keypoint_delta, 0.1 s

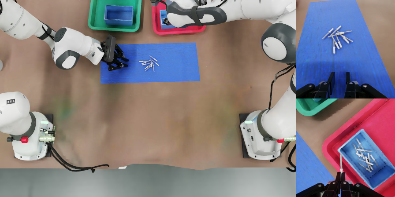R 99 1147 641, -1 100 0, 57 0 82, 4. L -126 1240 471, 69 72 -7, -11 0 -99, 24. Camera 1257, -1 97 23, 100 1 0

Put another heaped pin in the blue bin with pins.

R506510539507500503500500497 L500502501498500495499500504
